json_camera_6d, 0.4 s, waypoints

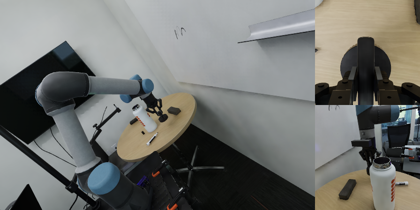R 13 53 1129, 55 75 36, 79 -60 5, 17. Camera 578, -55 -75 -36
{"arm": {"position": [0.013, 0.053, 1.129], "rotation": [-0.260, -0.257, 0.931, 0.794, -0.605, 0.055], "gripper": 0.017}}

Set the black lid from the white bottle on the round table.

{"arm": {"position": [0.046, 0.097, 1.128], "rotation": [-0.260, -0.259, 0.930, 0.795, -0.605, 0.054], "gripper": 0.000}}
